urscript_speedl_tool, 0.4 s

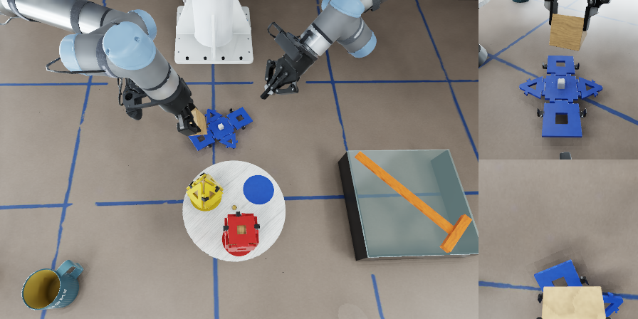R -84 699 428, 30 95 10, -16 -5 99, 58. L 110 732 539, -59 71 -38, -54 0 84, 0. Camera 819, 4 91 41, 100 -5 0

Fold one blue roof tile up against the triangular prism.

speedl(in_tool([-0.036, 0.000, 0.065, -0.13, -0.16, -0.53]), a=5) # right
rq_move(203) # right
speedl(in_tool([0.000, 0.000, 0.000, 0.00, 0.00, 0.00]), a=5) # left
rq_move(254) # left
